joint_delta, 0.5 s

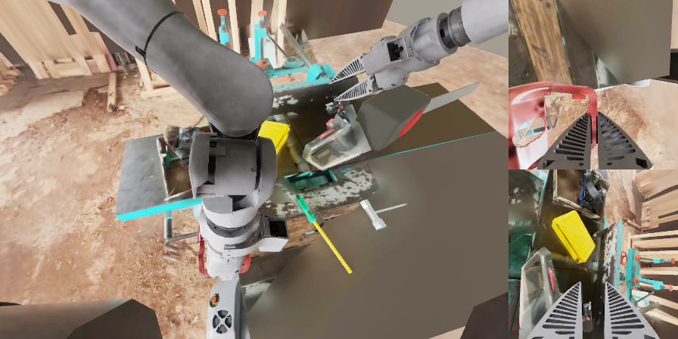R joints -34 -73 -2 -127 -2 -13 70, 563 -208 275, 53 39 -75, 71 27 64, 37. L joints -63 17 120 -142 -147 52 42, 152 95 94, -12 15 -98, -99 -6 11, 8. Base. Head 0 54. Camera 58 26 599, 59 0 -80, -2 -100 -2

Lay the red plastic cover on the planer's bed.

R685468348499562349576501 L469646571435587540472492 B500500500 E500499
